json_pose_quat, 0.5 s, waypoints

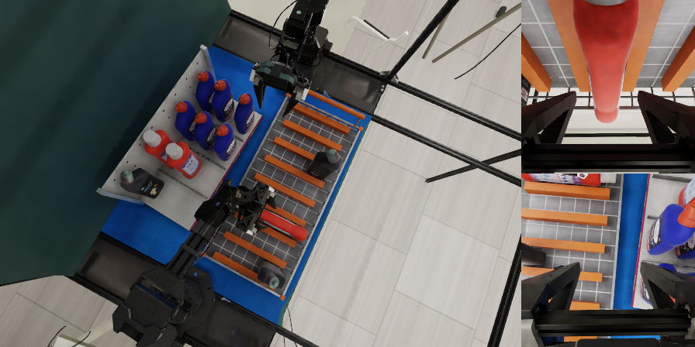R -23 -153 314, -4 61 -79, 100 8 1, 62. L -135 108 129, -52 0 -86, -1 -100 0, 62. Camera -139 164 1029, 9 -19 -98, -90 -44 0
{"right": {"position": [-0.023, -0.153, 0.314], "rotation": [0.234, -0.641, -0.697, -0.221], "gripper": 0.062}, "left": {"position": [-0.135, 0.108, 0.129], "rotation": [0.000, -0.963, 0.007, 0.268], "gripper": 0.062}}

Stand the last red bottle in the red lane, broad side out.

{"right": {"position": [-0.023, -0.154, 0.314], "rotation": [0.235, -0.641, -0.697, -0.221]}, "left": {"position": [-0.155, 0.110, 0.090], "rotation": [0.002, -0.967, 0.004, 0.255]}}
